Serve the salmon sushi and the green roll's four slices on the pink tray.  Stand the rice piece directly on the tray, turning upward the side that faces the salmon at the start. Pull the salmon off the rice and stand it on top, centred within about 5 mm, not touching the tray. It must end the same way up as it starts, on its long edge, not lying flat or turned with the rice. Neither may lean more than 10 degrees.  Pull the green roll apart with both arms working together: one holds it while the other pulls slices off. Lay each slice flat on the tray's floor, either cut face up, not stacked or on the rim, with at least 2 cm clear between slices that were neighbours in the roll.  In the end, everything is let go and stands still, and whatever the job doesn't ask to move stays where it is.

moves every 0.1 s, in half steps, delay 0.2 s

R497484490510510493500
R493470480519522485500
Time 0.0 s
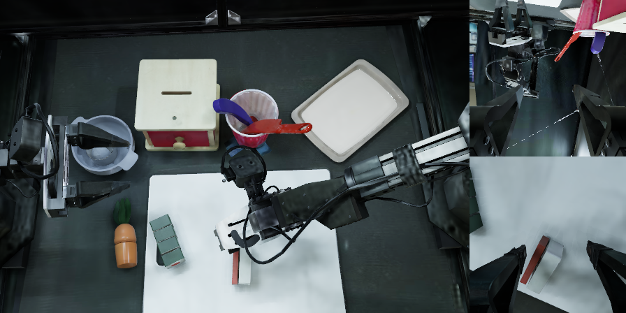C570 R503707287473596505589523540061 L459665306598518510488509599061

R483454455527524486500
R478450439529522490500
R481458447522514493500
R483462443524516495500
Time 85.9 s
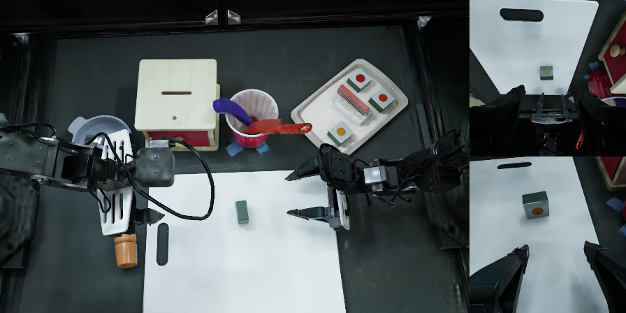C570 R522707305409542496497504600055 L470681297550586503493501600057

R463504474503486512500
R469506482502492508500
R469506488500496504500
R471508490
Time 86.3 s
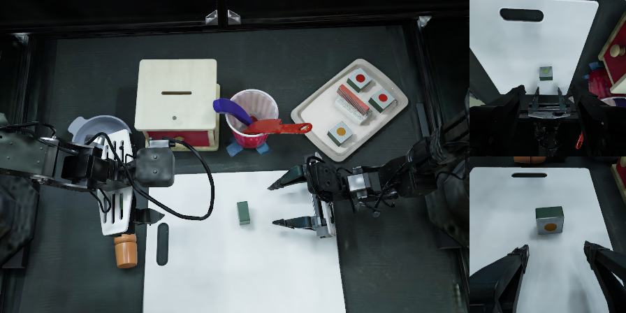C570 R515709301407535489488500599055 L470681297550586503493501600057

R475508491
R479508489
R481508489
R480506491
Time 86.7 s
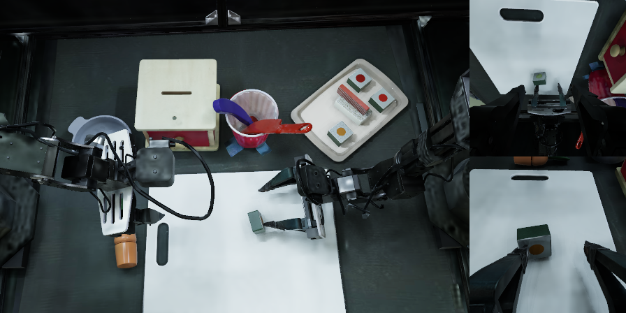C570 R511710300407535489488500599055 L470681297550586503493501600057

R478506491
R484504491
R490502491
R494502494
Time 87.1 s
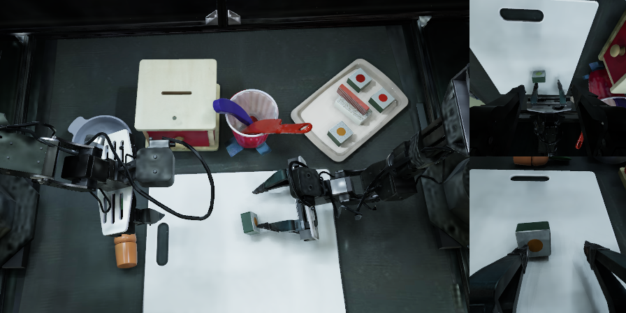C570 R509711300407535489488500599055 L470681297550586503493501600057

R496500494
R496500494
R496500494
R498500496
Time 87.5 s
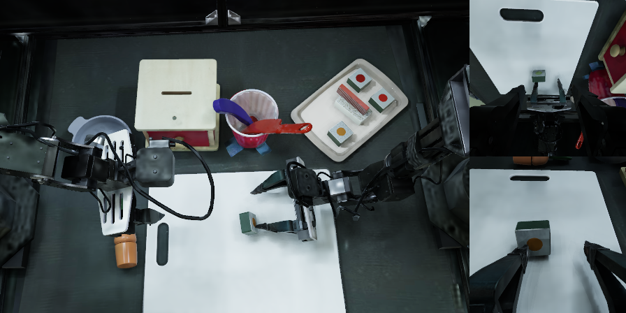C570 R508712300407535488487500599055 L470681297550586503493501600057

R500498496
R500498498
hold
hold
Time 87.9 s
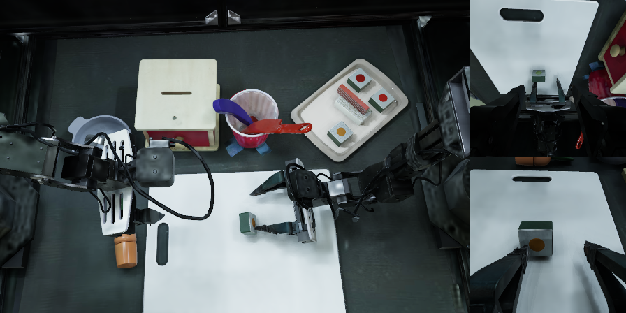C570 R508712299407534488487500599055 L470681297550586503493501600057

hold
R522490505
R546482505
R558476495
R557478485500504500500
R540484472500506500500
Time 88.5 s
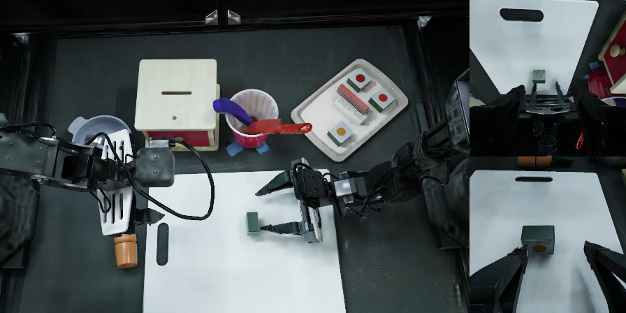C570 R511710299407534488487500599055 L470681297550586503493501600057

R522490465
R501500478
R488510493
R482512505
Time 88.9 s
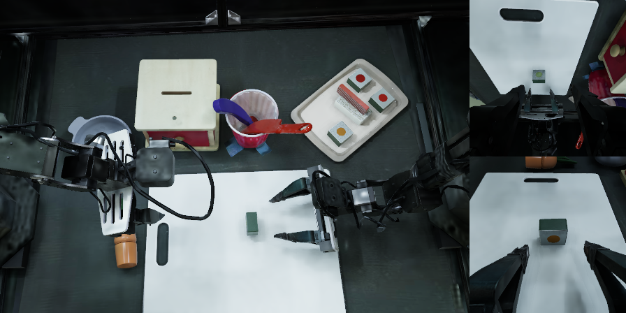C570 R516707294406533489489500599055 L470681297550586503493501600057

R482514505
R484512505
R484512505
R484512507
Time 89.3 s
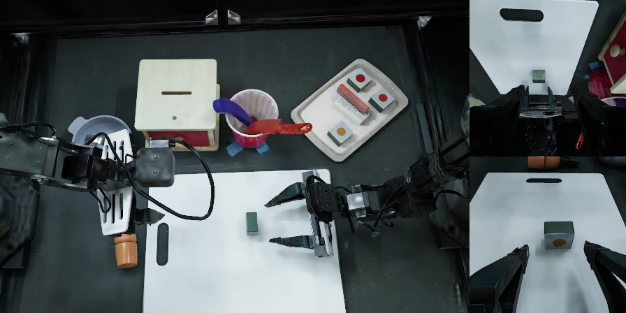C570 R514708293406533489489500599055 L470681297550586503493501600057

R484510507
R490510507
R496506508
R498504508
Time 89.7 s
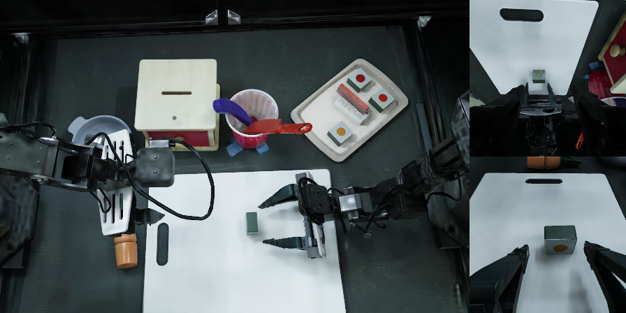C570 R511710292406533489489500599055 L470681297550586503493501600057

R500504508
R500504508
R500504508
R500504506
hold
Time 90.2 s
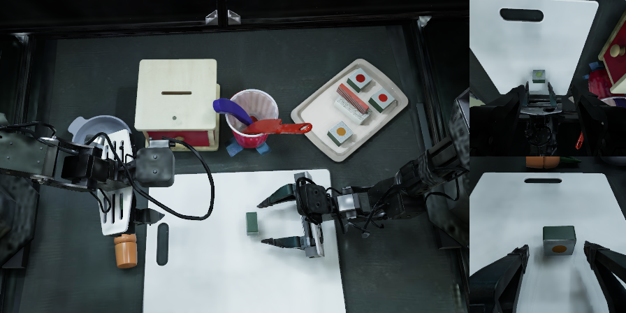C570 R511710293406534490489500599055 L470681297550586503493501600057

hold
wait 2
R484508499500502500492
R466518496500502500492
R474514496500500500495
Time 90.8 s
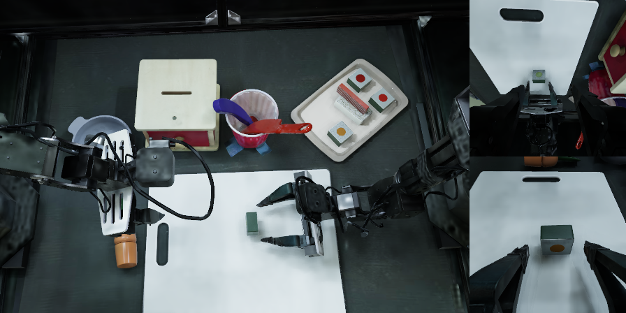C570 R510710293406534490490500599054 L470681297550586503493501600057

R488506495
hold
hold
hold
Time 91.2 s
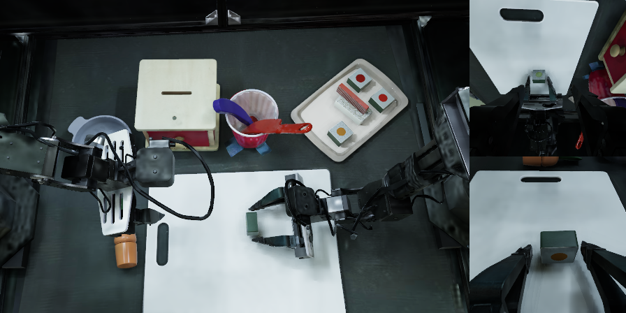C570 R507713293406534491490500599048 L470681297550586503493501600057

hold
R498498500500500500477
R498498500500500500477
R500498502500502500487
R500500500500500500490
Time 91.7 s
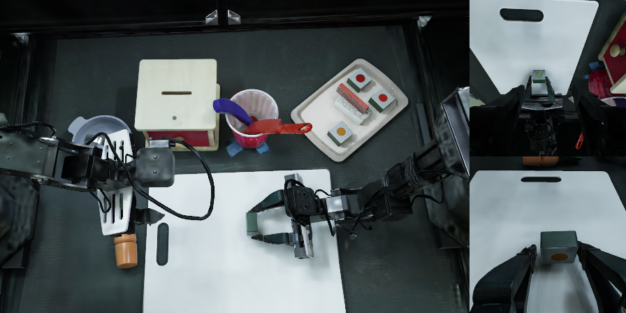C570 R507713293407534491490500599038 L470681297550586503493501600057

R500498500500500502490
R500498500500500502490
R506484502
R508470500
R535466510499504490490
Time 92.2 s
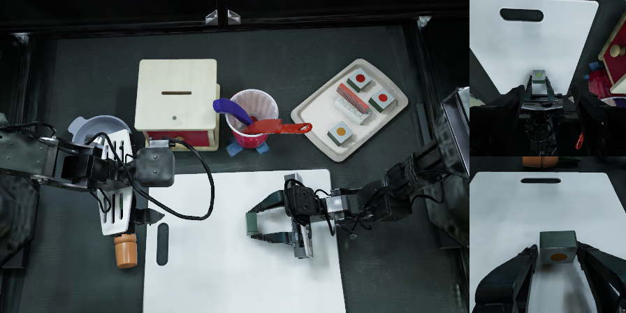C570 R506712293406534491490500599037 L470681297550586503493501600057

R561470522495508478490
R580482531494510472490
R584490535492512469490
R578498535492512471490
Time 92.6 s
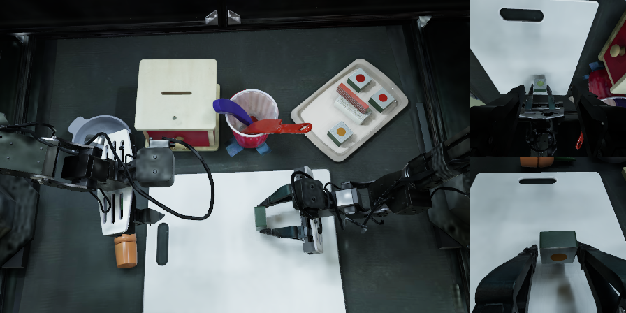C570 R512707295409540493493501600037 L470681297550586503493501600057

R578502533492514471490
R582506535492514471490
R582508535492514471490
R580506541492518471490
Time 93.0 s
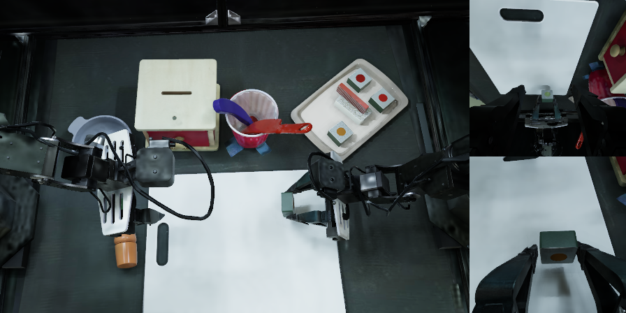C570 R525705301416554497500506600037 L470681297550586503493501600057

R582508543490520467490
R570506536492518471490
R566504542492520469490
R567502546488524465490
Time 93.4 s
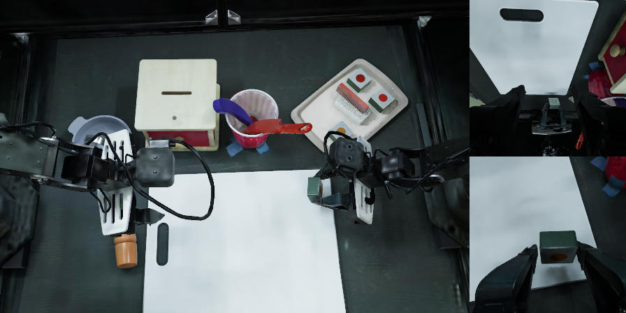C570 R537704308426567503512510599037 L470681297550586503493501600057

R559500554486530463490
R545494559490530463490
R527492560492524461490
R515488561488526463490
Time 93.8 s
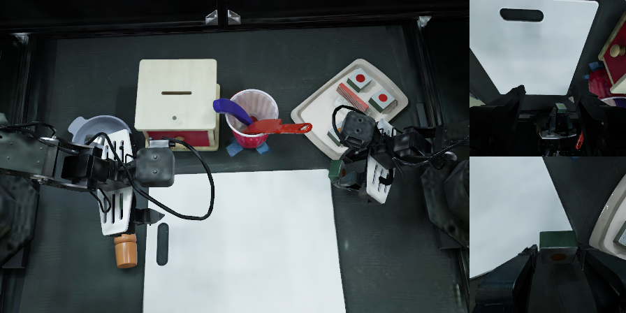C570 R548704316441580507530514594037 L470681297550586503493501600057

R503490560484524463490
R495492558482522463490
R487494559480522461490
R485494559480520461490
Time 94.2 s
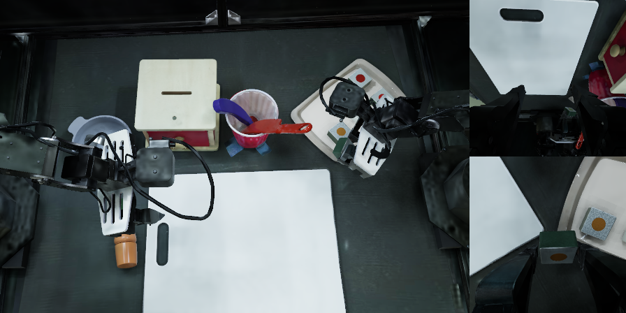C570 R550702327461592509547512588037 L470681297550586503493501600057

R482496561480520463490
R482496561478520463490
R483498559478520463490
R481500557476520463490
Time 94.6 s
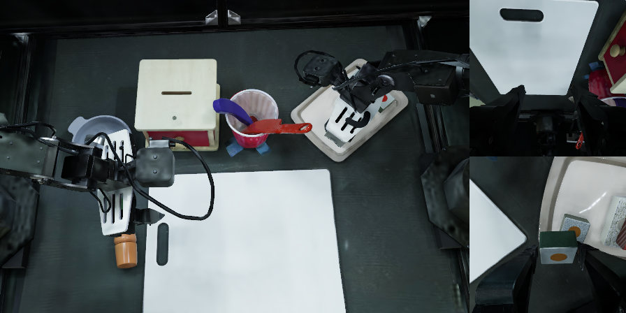C570 R548701337485599500559509580037 L470681297550586503493501600057

R481504551476518465490
R483506547476518465490
R486516537476518467490
R488520527478516469490
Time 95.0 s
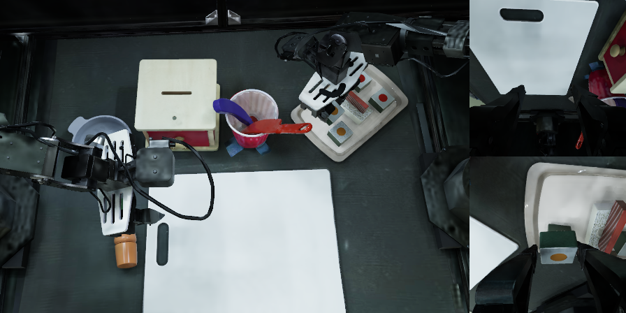C570 R545701346506599487570505572037 L470681297550586503493501600057

R493516518483512479490
R496514508493506490490
R498516502
R498516502
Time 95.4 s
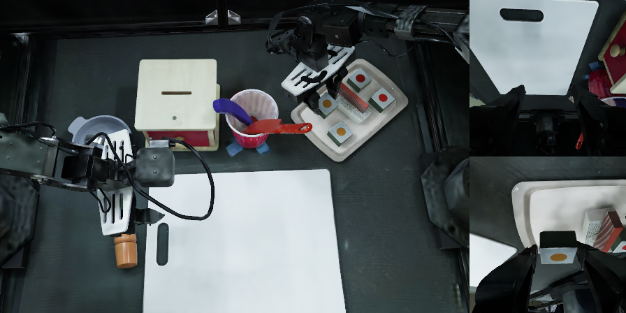C570 R544705351521594474575501566037 L470681297550586503493501600057

R496516500
R500518500
R500516498
R502518496
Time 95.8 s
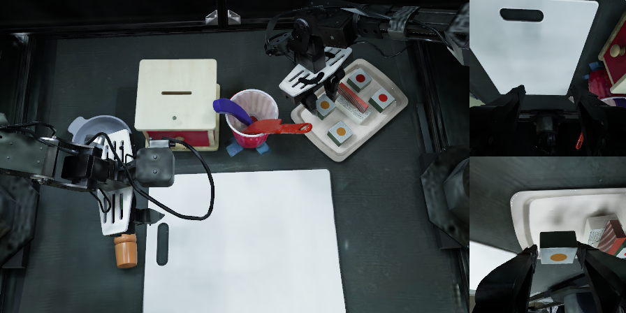C570 R543707351521594474576501565037 L470681297550586503493501600057

R502512496
R504508494
R506502494
R506502494
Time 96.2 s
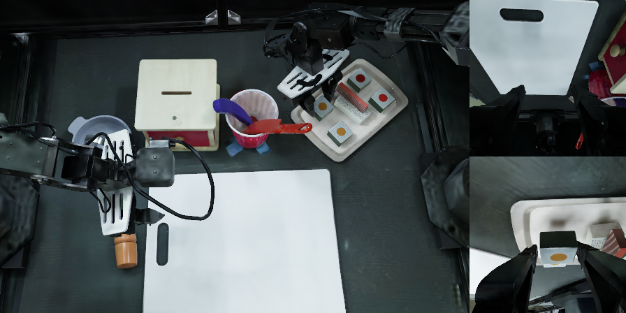C570 R543710352521594474576501565037 L470681297550586503493501600057

R504502496
R504502494
R504500496
R504500496
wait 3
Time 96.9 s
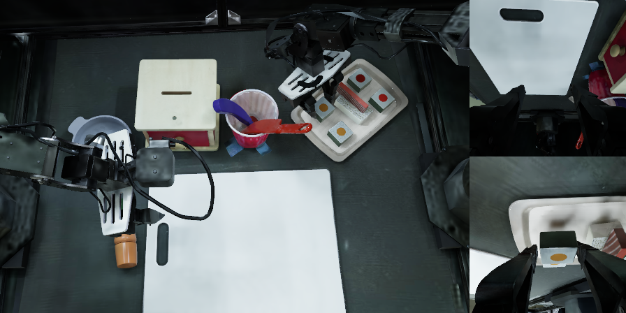C570 R543710351521594474576501565037 L470681297550586503493501600057

hold
R496504498
R492508498
R494520498
R492526498
R496526500
R498524498
R498516498
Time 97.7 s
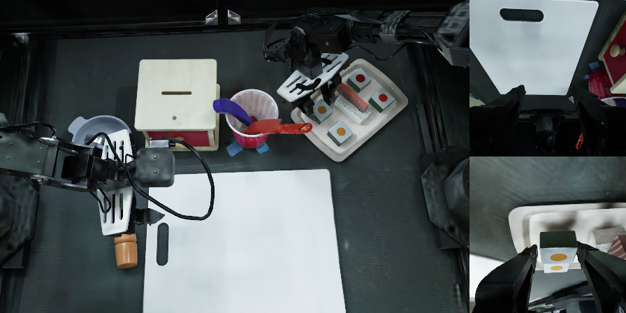C570 R543713351521594474577501564037 L470681297550586503493501600057

R498508498
R500504498
R498504498
R498504498498498502514
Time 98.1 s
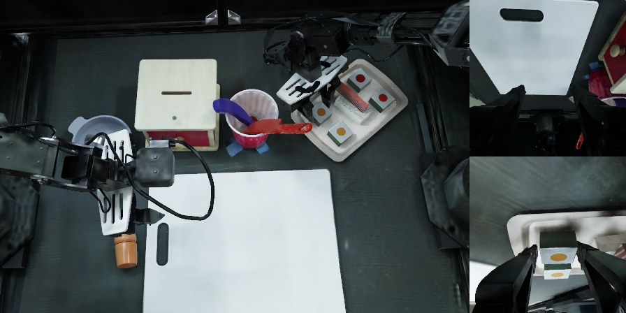C570 R543715351521594474577500564037 L470681297550586503493501600057

R498502496498498500509
R498502498500500500506
hold
hold
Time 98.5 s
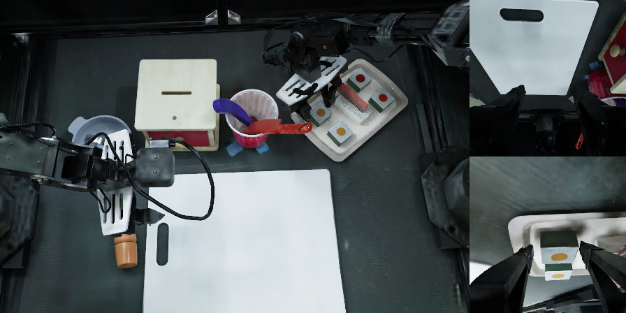C570 R543715351521594473577501564046 L470681297550586503493501600057

hold
R502488502
R500476502
R498446502
R496420504
R497414510513500515487
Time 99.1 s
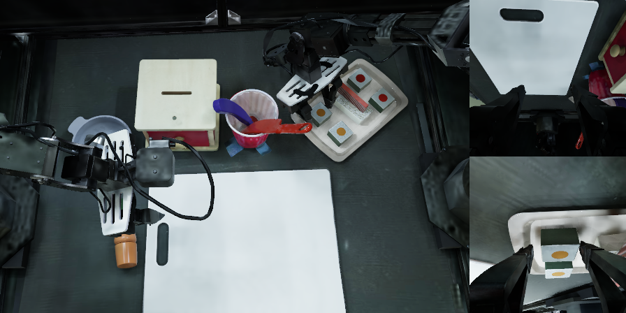C570 R543714350523593472576501565046 L470681297550586503493501600057

R503422512525500523487
R518438509532498530492
R530454506536498532500
R538468504536500532500
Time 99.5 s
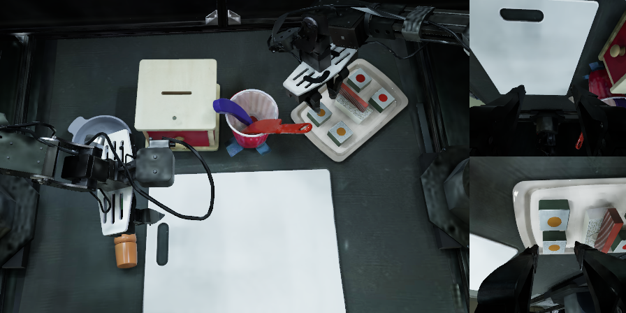C570 R544702351516597480576501565034 L470681297550586503493501600057

R542476500536500532500
R546484501538500532500
R550490503538502532500
R550496503536502532500
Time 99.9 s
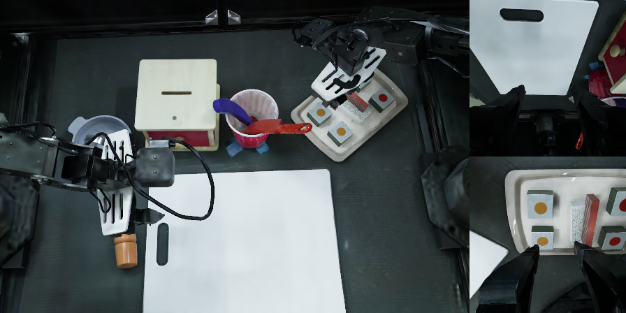C570 R551697350497600501574502567033 L470681297550586503493501600057

R548502505536502530500
R542508508536502530500
R537510510536500530500
R527514514532500530500
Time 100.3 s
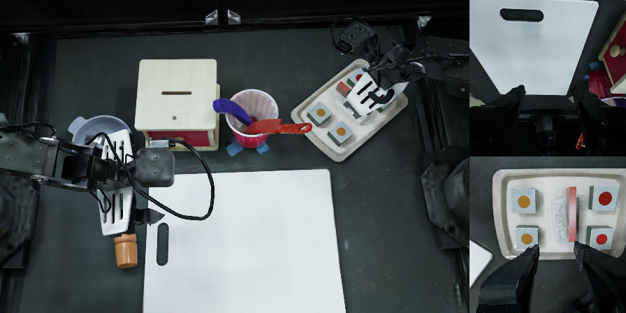C570 R559697350478595523574501567033 L470681297550586503493501600057

R517518517530500528500
R505520516519500517500
R497522514510498507500
R493518514
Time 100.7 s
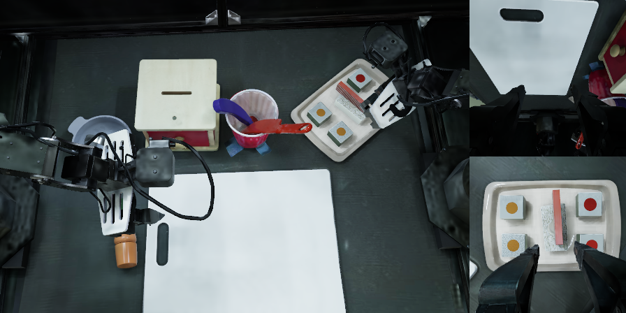C570 R564699352462583540574501567033 L470681297550586503493501600057

R495522510
R495520510
R495520510
R497518510
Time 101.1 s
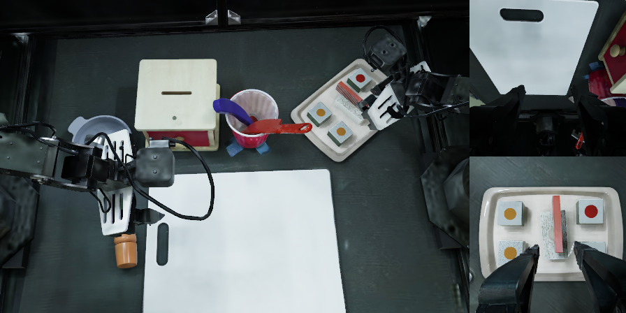C570 R563701353460581543573500568033 L470681297550586503493501600057

R500514506
R500508506
R500506504
R500506502
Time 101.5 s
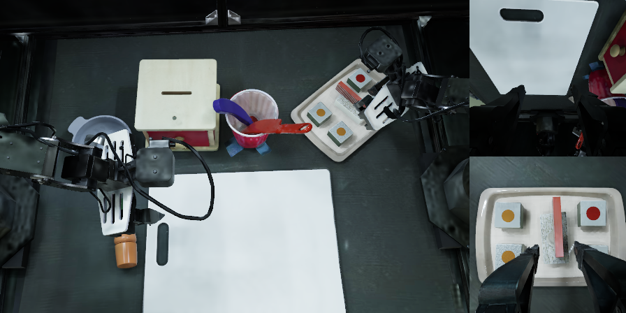C570 R562703354460581542573500568033 L470681297550586503493501600057

R502504504
R502504504
R500502504
hold
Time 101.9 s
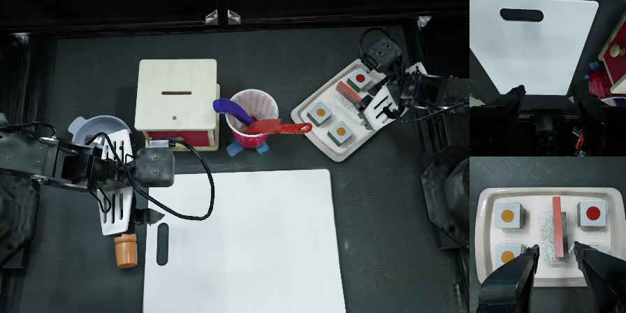C570 R562704354460581542573500568033 L470681297550586503493501600057

hold
hold
hold
hold
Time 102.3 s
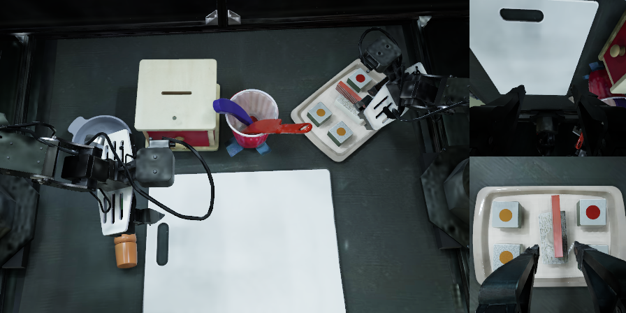C570 R562704354461582542573500568033 L470681297550586503493501600057

R491512512500498500495
R485524523500494500495
R485528523
R485524521
R485514513
R489508509
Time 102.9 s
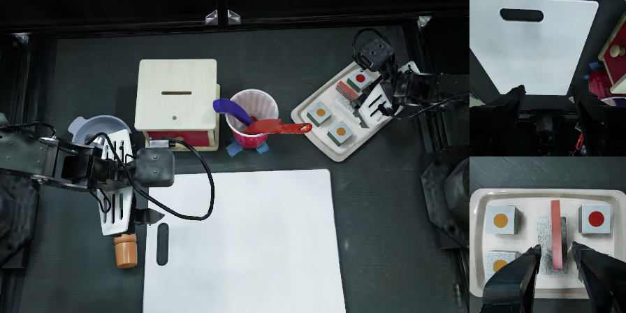C570 R561709357460582540572501569029 L470681297550586503493501600057

R494502506
R496500502
R496498502
hold
